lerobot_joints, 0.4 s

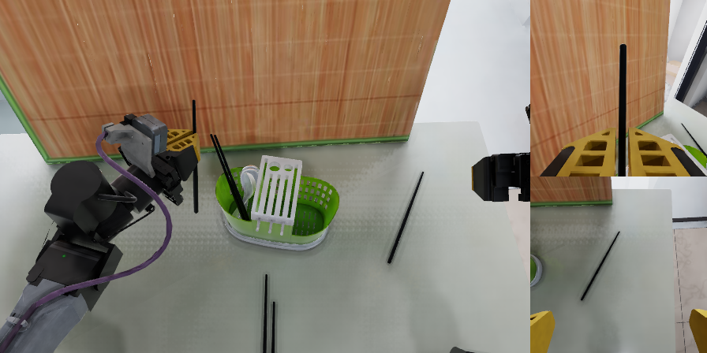R joints -13 77 99 -83 -5 -11, 275 -358 315, 49 -2 -87, -1 -100 1, 93. L joints -19 69 49 15 22 -6, 359 121 325, 75 -66 -7, -65 -75 13, 4. Camera 32 22 849, 44 -2 -90, -5 -100 -1
{"right_j1.pos": -12.9, "right_j2.pos": 76.8, "right_j3.pos": 98.8, "right_j4.pos": -83.2, "right_j5.pos": -5.2, "right_j6.pos": -10.9, "right_grip.pos": 100, "left_j1.pos": -19.2, "left_j2.pos": 68.5, "left_j3.pos": 49.4, "left_j4.pos": 14.8, "left_j5.pos": 21.9, "left_j6.pos": -5.8, "left_grip.pos": 4}

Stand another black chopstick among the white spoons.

{"right_j1.pos": -12.9, "right_j2.pos": 76.8, "right_j3.pos": 98.8, "right_j4.pos": -83.2, "right_j5.pos": -5.2, "right_j6.pos": -10.9, "right_grip.pos": 100, "left_j1.pos": -26.9, "left_j2.pos": 68.6, "left_j3.pos": 48.7, "left_j4.pos": 27.1, "left_j5.pos": 11.9, "left_j6.pos": -8.3, "left_grip.pos": 0}
